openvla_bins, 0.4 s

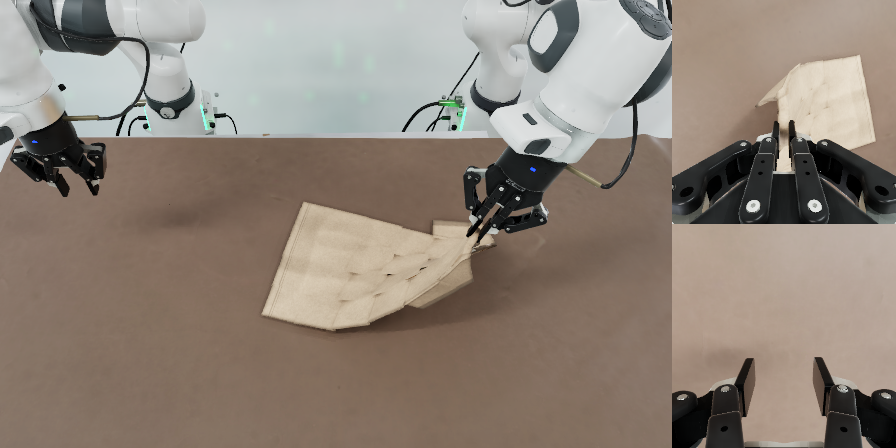R -432 -60 875, -2 60 80, -100 4 -5, 46. L 210 11 773, -35 68 64, -85 -52 8, 11. Camera 877, 2 -60 -80

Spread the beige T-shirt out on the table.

128 128 128 128 128 128 134 147 161 126 132 132 117 0
